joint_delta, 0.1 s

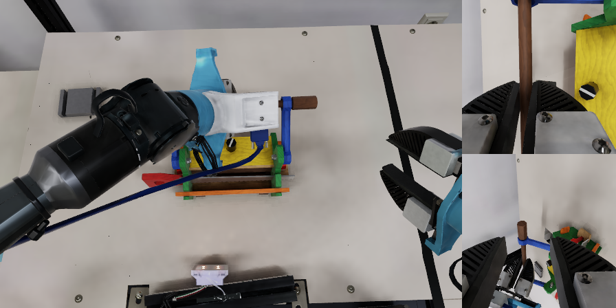R joints -46 45 -34 56 68 18, 242 -258 210, 76 32 -56, -58 -5 -81, 45. L joints -46 102 -81 11 38 43, 360 -40 145, 50 -33 -80, -85 -2 -52, 12. Camera 105 -31 619, 34 -1 -94, -3 -100 0

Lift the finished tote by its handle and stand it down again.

L511509489471504536488
